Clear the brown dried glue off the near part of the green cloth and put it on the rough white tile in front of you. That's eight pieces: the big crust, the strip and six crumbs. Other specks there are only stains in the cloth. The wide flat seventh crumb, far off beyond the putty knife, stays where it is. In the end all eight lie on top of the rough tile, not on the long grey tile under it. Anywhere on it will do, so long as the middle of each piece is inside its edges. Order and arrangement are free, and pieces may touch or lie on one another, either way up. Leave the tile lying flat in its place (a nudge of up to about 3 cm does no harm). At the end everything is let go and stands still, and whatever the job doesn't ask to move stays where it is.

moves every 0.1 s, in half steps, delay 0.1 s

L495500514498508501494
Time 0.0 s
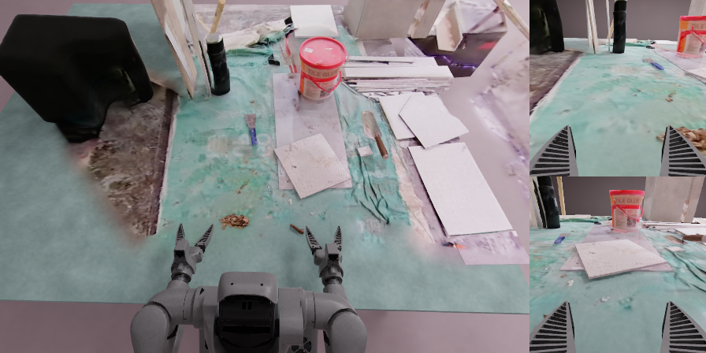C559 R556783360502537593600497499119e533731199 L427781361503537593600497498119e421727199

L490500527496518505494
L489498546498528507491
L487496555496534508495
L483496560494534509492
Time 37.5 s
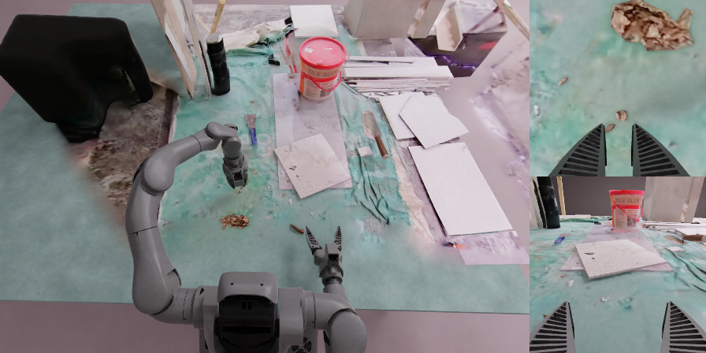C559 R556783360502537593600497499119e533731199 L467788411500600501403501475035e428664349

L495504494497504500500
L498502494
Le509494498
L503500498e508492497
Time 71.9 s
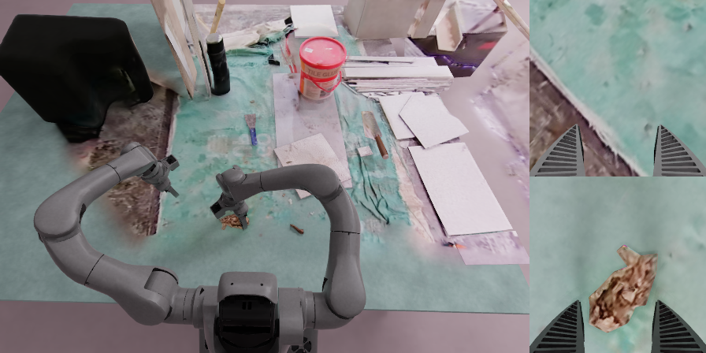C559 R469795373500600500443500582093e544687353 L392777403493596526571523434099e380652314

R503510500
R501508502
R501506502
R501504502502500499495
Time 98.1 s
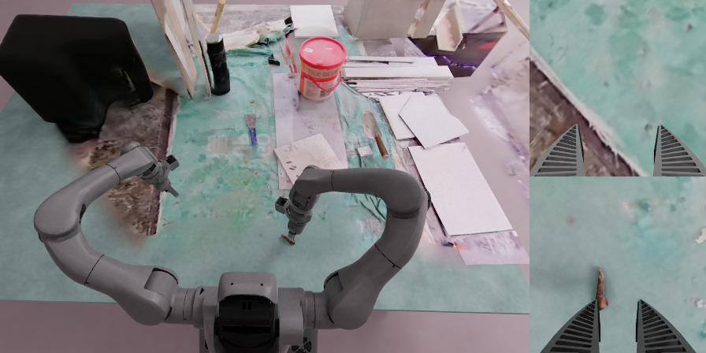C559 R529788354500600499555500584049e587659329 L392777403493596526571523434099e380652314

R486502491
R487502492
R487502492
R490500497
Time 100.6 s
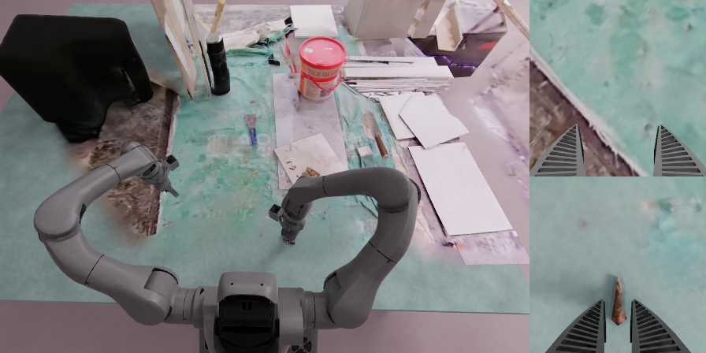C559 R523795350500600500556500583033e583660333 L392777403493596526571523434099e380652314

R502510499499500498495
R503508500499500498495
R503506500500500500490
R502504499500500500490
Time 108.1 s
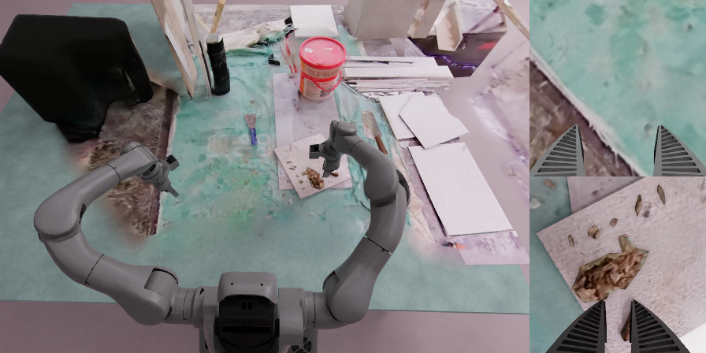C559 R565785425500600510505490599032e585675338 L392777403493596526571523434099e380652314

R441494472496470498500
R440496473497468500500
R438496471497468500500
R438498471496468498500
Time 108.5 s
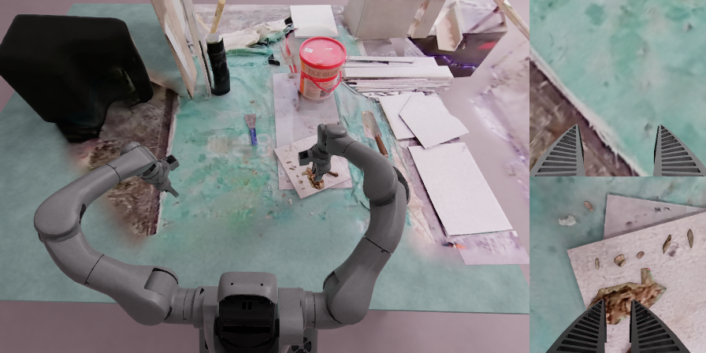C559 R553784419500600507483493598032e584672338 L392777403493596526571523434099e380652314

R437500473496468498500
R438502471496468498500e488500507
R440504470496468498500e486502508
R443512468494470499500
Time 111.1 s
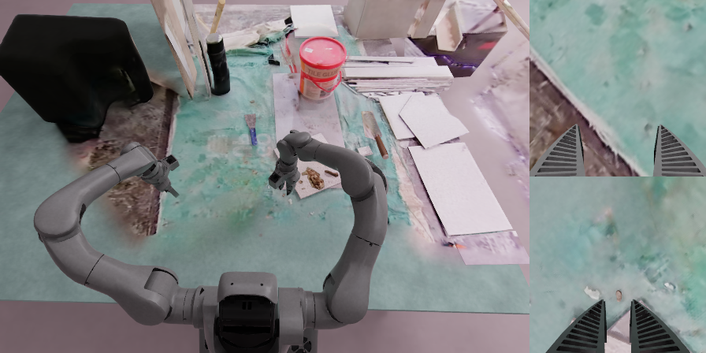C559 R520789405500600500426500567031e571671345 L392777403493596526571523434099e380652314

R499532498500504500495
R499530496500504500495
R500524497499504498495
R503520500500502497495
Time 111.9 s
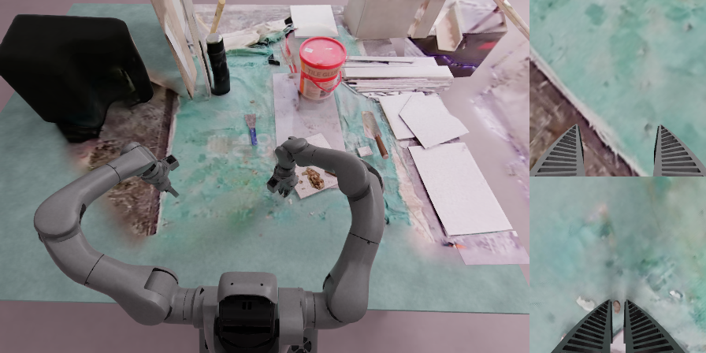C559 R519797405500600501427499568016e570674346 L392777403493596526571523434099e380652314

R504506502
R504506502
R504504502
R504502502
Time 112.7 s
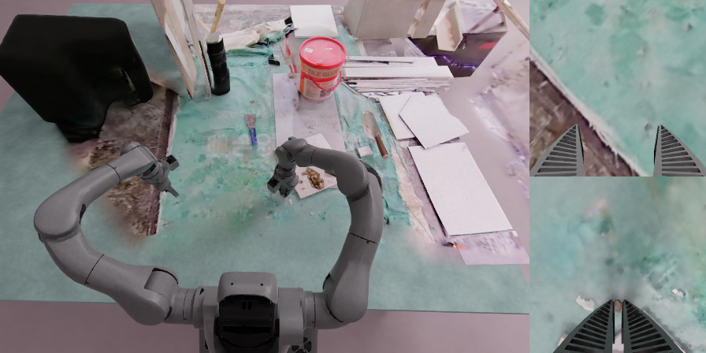C559 R519798405500600501427500569010e570675346 L392777403493596526571523434099e380652314

R499494498500500500495
R499488498500500500495
R502464503500500500495
R504442509500500500495
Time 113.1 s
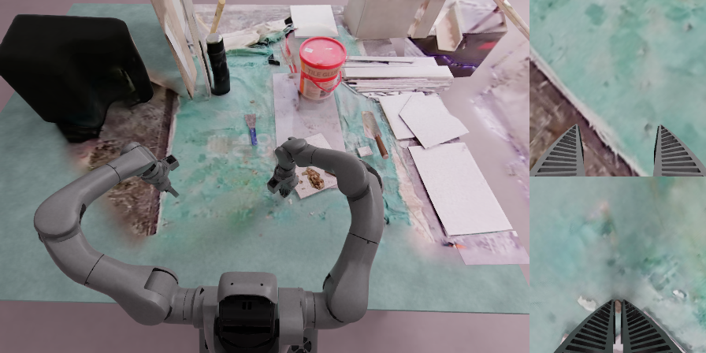C559 R520796404501600500427500569008e570674346 L392777403493596526571523434099e380652314

R499456508500500503495
R498482504500500503508
R497494500
R497496500
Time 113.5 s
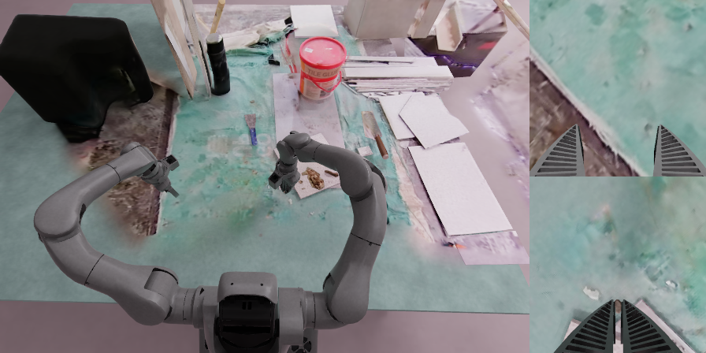C559 R521791406501600500427500569008e571672345 L392777403493596526571523434099e380652314

R497496500
R497496500
hold
hold
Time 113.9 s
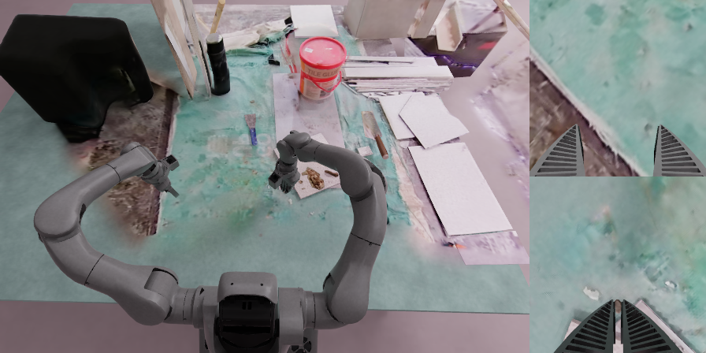C559 R520790406500600500427500569008e571671345 L392777403493596526571523434099e380652314

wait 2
R503494510503502500500
R508486521506504501500
R516482541508506501500
R525480556510508500500
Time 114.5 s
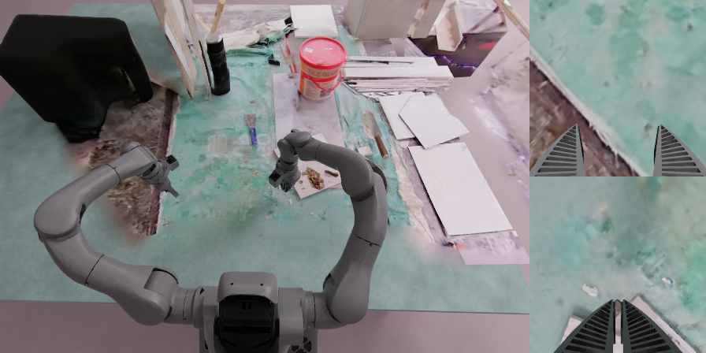C559 R521788408500600502428498570008e571671344 L392777403493596526571523434099e380652314

R529484561510508500500
R527488560510506500500
R529494558508506501500
R527498560508508501500
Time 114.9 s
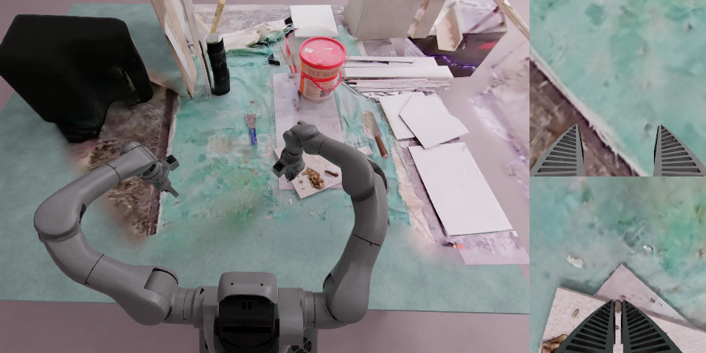C559 R526784420499600509432493573008e572672345 L392777403493596526571523434099e380652314

R529504561510508500500
R527506560510506500500
R523512558508506501500
R521516552508506501500
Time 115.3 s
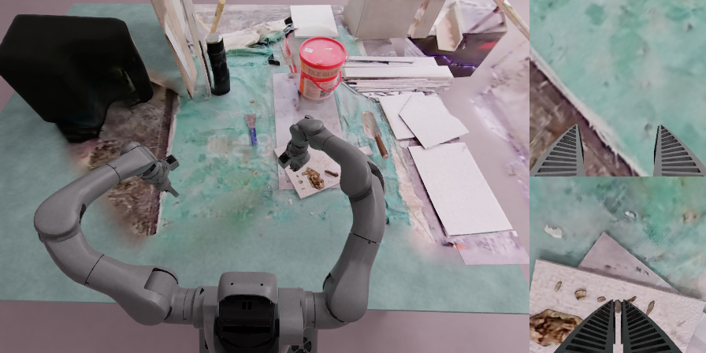C559 R532783433499599516437487576008e571677346 L392777403493596526571523434099e380652314

R515514534506504501500
R512516526504502499500
R509518526504502499500
R508520521504502499500
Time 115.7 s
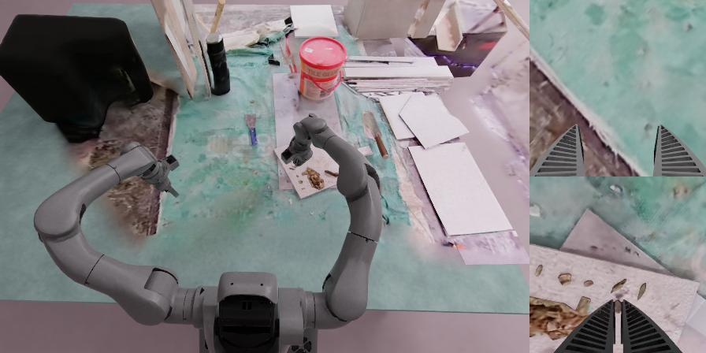C559 R535786440499598520439484578008e570681347 L392777403493596526571523434099e380652314

R506520515
R506518511503502500500
R503516508
R506512505
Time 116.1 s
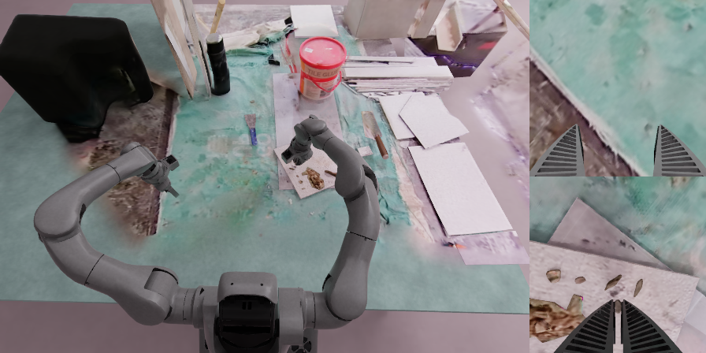C559 R535788443498598522440482578008e570684348 L392777403493596526571523434099e380652314

R506514505
R504516505
R502514503
R504512502502500499515
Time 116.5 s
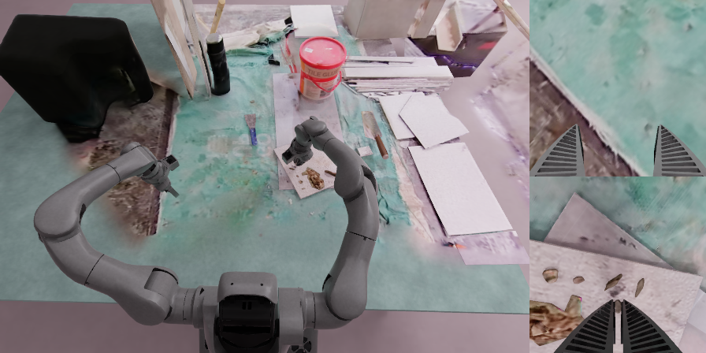C559 R536790443498598522441481578008e570685348 L392777403493596526571523434099e380652314

R504510502502500499515
R506508501502500499510
R507504502
R507504502
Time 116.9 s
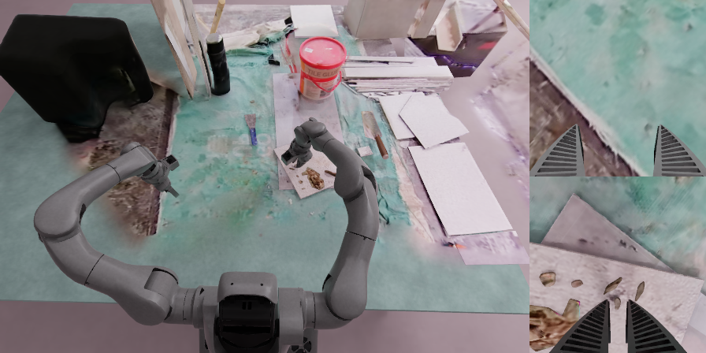C559 R535792443498597522440481578022e570685348 L392777403493596526571523434099e380652314

R508502504e503510500
R508502504
R506506498
R504502499
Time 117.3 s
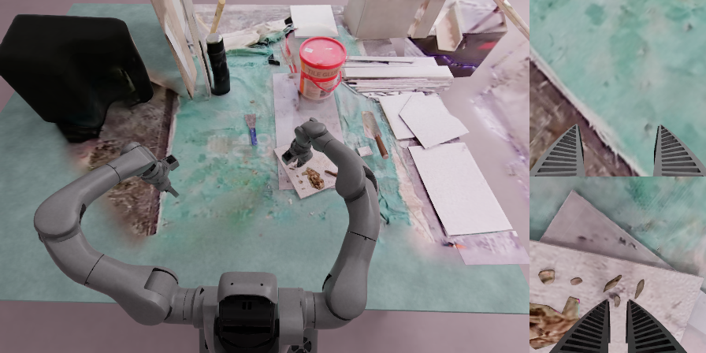C559 R536792444498597523440481578022e570686348 L392777403493596526571523434099e380652314

hold
hold
hold
hold
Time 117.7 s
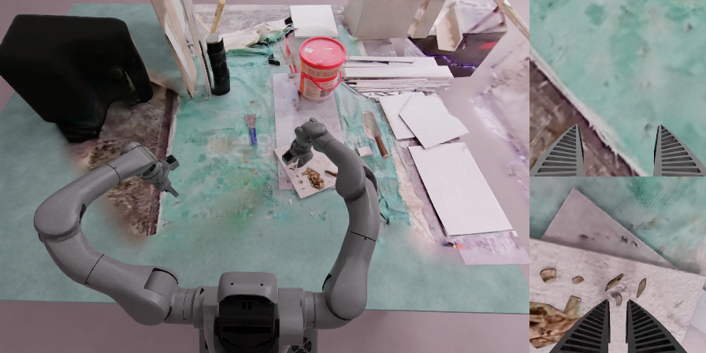C559 R536792444499597523440481578022e571686348 L392777403493596526571523434099e380652314

hold
R499488498
R499474498
R499444486500500500540
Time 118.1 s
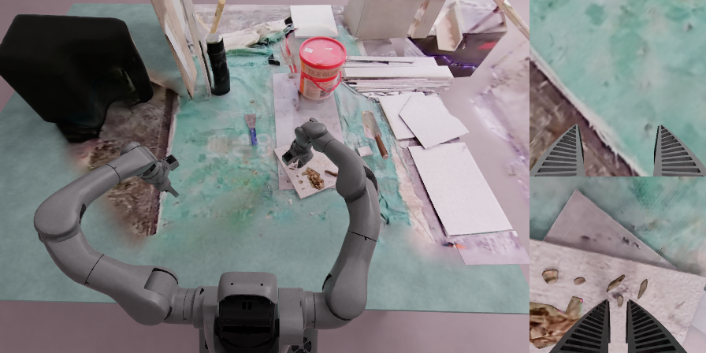C559 R536791443499597522440481578022e571685348 L392777403493596526571523434099e380652314

R500422470500500500540
R502416456501502502540
R506422448503502500532
R505438456503502500521
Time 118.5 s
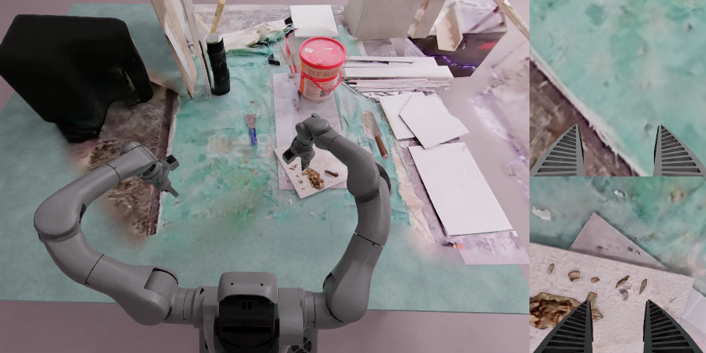C559 R536779435499598522440482578076e576675344 L392777403493596526571523434099e380652314

R503450470501500502507e528470474
R502474486e518490487
R502490499
hold
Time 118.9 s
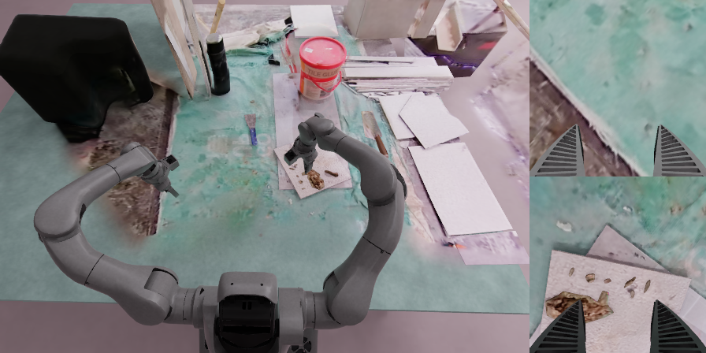C559 R537771430499598522440481578089e580668339 L392777403493596526571523434099e380652314

hold
hold
hold
hold
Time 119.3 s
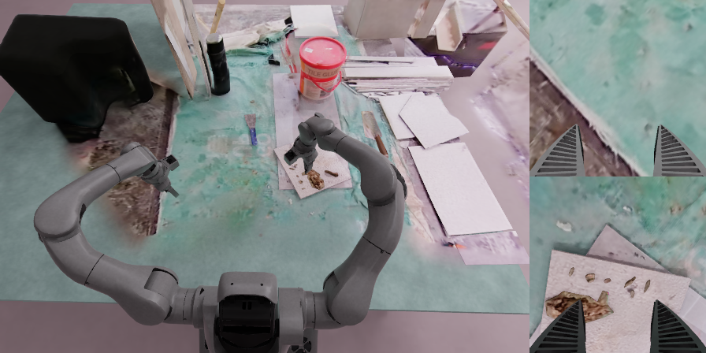C559 R537771430499597522440481578089e580668339 L392777403493596526571523434099e380652314

hold
hold
hold
hold
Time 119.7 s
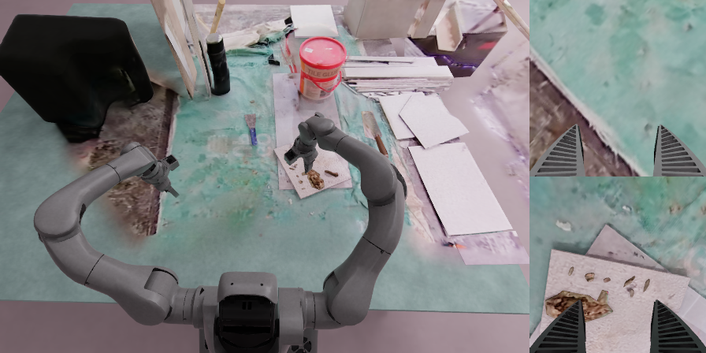C559 R537771430499597522440481578089e580668339 L392777403493596526571523434099e380652314

hold
hold
hold
hold
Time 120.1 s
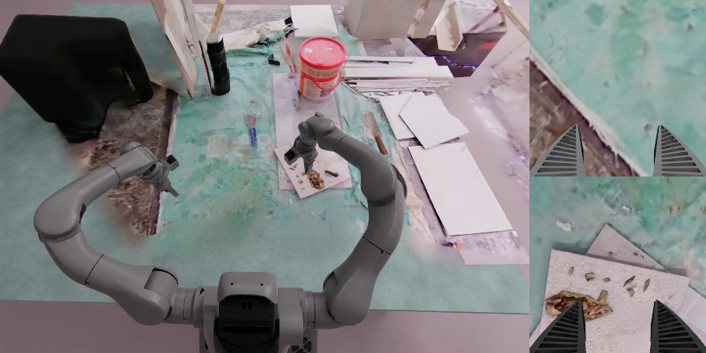C559 R537771430499597522440481578089e580668339 L392777403493596526571523434099e380652314

done
